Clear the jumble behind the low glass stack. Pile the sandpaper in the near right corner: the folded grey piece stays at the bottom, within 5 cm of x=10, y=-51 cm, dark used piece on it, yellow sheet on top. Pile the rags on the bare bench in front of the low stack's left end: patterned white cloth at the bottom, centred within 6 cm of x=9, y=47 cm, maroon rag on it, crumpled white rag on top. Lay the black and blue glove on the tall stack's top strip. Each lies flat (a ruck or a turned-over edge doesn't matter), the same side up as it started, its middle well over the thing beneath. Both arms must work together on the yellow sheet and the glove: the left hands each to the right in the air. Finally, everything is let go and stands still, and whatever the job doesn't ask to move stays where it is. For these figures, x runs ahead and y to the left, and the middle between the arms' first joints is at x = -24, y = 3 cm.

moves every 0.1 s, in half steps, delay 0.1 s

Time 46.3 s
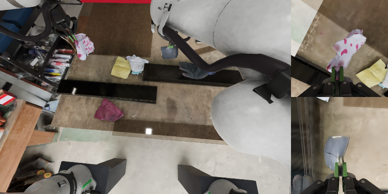C569 R536643381500600500502500600009e558547266 L408625379500600499587500550009e419523265

L500498504
R501496503 L501490503
R501496503 L500492500
R501496503
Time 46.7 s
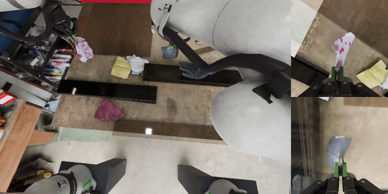C569 R536643381500600501502499600009e558547266 L408625380500600500587500550009e419523265

hold
hold
hold
hold
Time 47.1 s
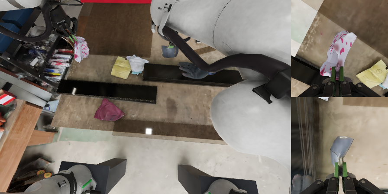C569 R536643382500600501502499600009e558547266 L407625379500600500587500550009e419523265

R507484492500504500492 L504498486500502500492
R514468485500510500492 L509494473500504500492
R521446473500514500492 L511488458500508500492
R525440466498516499492 L511486451500508500492
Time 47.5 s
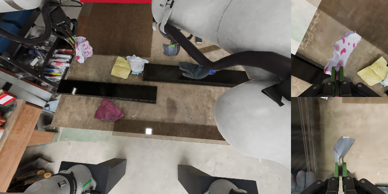C569 R539637380500600501509499600009e559543264 L409623375500600499588500547009e419520261

R518458474498510499492 L507492462
R520462475500510500492 L509494461502506501492
R524458472500516500492 L512492456502508501492
R522456471500512500492 L512490456500508500492
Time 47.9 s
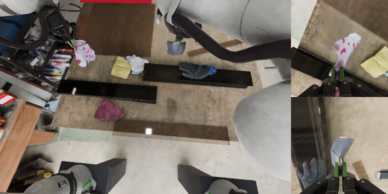C569 R544627374500600500519500598009e561534258 L411622366500600500590500543009e419515254

R525462466500512500492 L511486451500508500492
R534476460500516500492 L512490444500510500492
R543484449500516500492 L518492431500510500492
R543490444502516501492 L518490431502510501492
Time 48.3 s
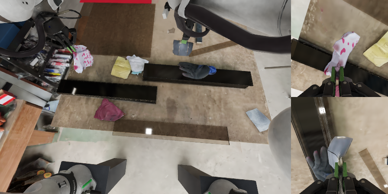C569 R550620366500600500530501595009e564526251 L414619354501600499593500537009e419510243

R542504446501516498492 L516498435502510501492
R544508447501516498492 L519502434502510501492
R544502447500514500492 L515504432500510500492
R544500447502514501492 L517502433500510500492
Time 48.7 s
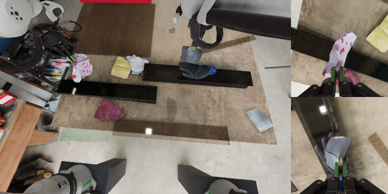C569 R560621356500600499541501591009e569518242 L418619340500600499595500530009e419506230

R544502447502516501492 L516502435500510500492
R544504447502514501492 L516502435502510501492
R544504447500514500492 L516502435502512501492
R544502447501516498492 L517502433502512501492
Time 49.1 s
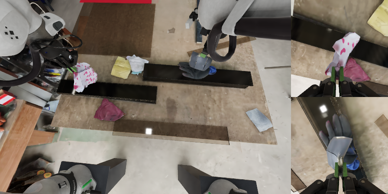C569 R568621346499600499550501586009e574512234 L421619328500600499597500524009e418504219

R541502448501514498492 L517506433500510500492
R542502446502514501492 L513508436502510501492
R544502447502516501492 L512514437502510501492
R545502448503514499492 L510520436502510501492
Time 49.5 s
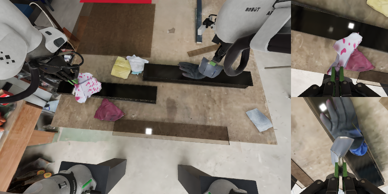C569 R579621334499600500562501579009e580508224 L425621312500600500599500516009e417504205

R541504448501514498492 L508524437500510500492
R541506448500516500492 L505526440500510500492
R543510449500514500492 L501530447502510501492
R543512449502514501492 L496532453502508501492
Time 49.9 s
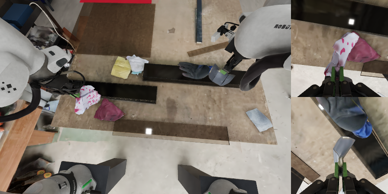C569 R587622325500600499569501572009e585506217 L426626301501600499600499509009e416505196

R542518450503514499492 L482538468
R542520450501514498492 L471540483500504500492
R542522450501516498492 L454546498
R539520451502516501492 L449548504
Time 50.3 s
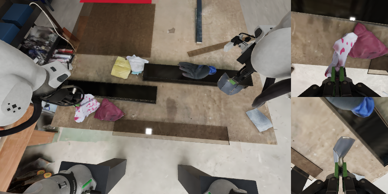C569 R596626314500600499577501563009e590505209 L422634294501600499600499506009e415506194

R542520450502514501492 L443544510
R542520450500514500492 L444540508
R540520452501514498492 L444540508
R539520451501514498492 L442544507
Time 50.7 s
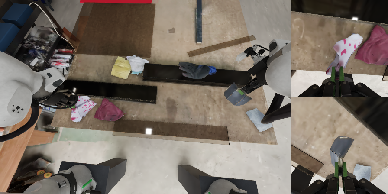C569 R606631303500600499585501552009e594504202 L410644295501600499600499506009e415504206

R540520449503514499492 L444546508
R542520450502514501492 L444546508
R540522452502514501492 L446546508
R540522452501516498492 L446546508
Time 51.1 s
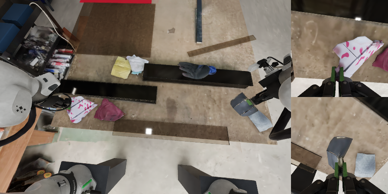C569 R615635292499600499591501542009e596505195 L399654296501600499600499506009e414504219

R540520452501516498492 L450546510
R539520451501514498492 L451544508
R542522457502512501492 L458540508
R539528465503510499492 L464536506
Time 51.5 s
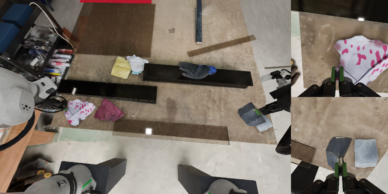C569 R624639283499600499595501531009e597505193 L389663297501600499600499506009e413507232

R542536481501506498492 L475528506
R542542492501504498492 L483522506
R544548508 L494510506502500501522
R544546517 L498502503502500501522
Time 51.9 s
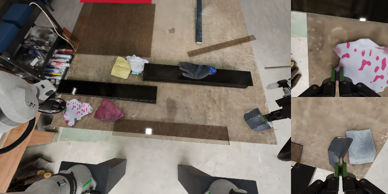C569 R633648280500600500596500527009e597505201 L385668297500600500600500506009e412509240

R547544519 L500498500500500500522
R547544519 L500498500500500500512
R546542516
R537538515
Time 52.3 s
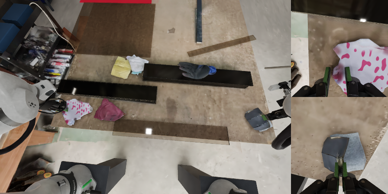C569 R642656283500600500596500527009e595507217 L385668297500600500600500506031e412509240

R525528513
R520522510
R519518507
R517518506
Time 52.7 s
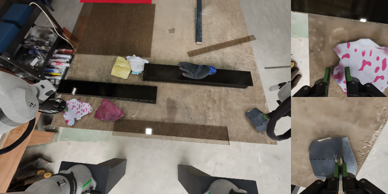C569 R649662285500600500596500527009e593511230 L385667297500600500600500506031e412509240

R510516506
R507512504
R508510502
R509510505
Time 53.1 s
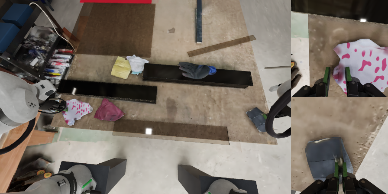C569 R651664285500600500596500527009e593513235 L385667297500600500600500506031e412509240

R509512505
R505512503
R502506501500500500522
R499502502500500500522
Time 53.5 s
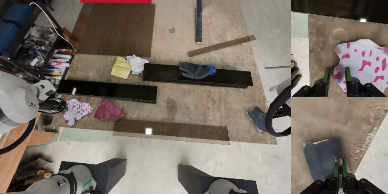C569 R652666286500600500596500527009e594514237 L385667297500600500600500506031e412509240

R499500502500500500521
R497500501500498500513
hold
hold
